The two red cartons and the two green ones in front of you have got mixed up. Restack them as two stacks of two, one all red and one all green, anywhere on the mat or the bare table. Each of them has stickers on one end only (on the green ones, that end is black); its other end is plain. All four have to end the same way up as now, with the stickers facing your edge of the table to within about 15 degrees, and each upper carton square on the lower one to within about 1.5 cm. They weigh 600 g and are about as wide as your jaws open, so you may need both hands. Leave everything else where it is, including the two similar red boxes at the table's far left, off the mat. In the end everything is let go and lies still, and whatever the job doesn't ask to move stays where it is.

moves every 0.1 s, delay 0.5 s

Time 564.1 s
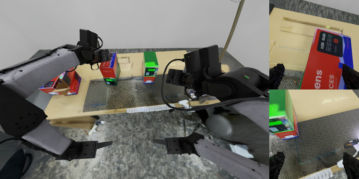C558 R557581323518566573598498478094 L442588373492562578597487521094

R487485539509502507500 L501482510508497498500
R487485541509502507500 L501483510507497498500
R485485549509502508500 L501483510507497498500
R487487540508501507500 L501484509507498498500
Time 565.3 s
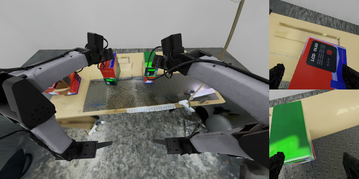C558 R544586354514563577597507476094 L445589379490556582596483524094

R490491534508502505500 L501487508506498499500
R491489530509502505500 L502491506504499499500
R492488528509503505500 L502497503
R493490526509503504500 L502501502
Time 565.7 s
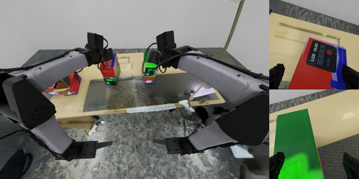C558 R540587367513561578597511476094 L445589379490556582596483524094

R494489523508503504500 L502502502
R495488520508503503500 L502502502
R495487518508503503500 L502502502
R496487517508503503500 L502502501
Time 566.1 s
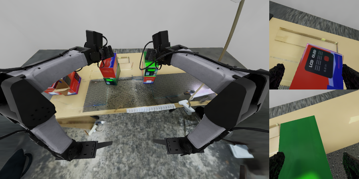C558 R537589375512559580596513476094 L445585381489552585595481524094

R496488517508503503500 L502502501
R497488518508504502500 L502502501
R498487515507504502500 L502502501
R499486513506504502500 L502502501
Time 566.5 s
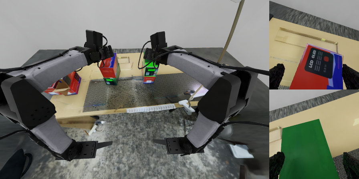C558 R535591380511557581596515476094 L445585381489552585595481524094

R501485510506504502500 L502502501
R502486509506504502500 L501502501
R502488508505504501500
R502488507505504501500
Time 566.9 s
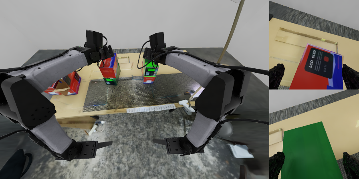C558 R534591383511555582596516477094 L445585381489552585595481524094

R502488507505503501500
R502488507505504501500
R502489507505504501500
R502488507505504501500
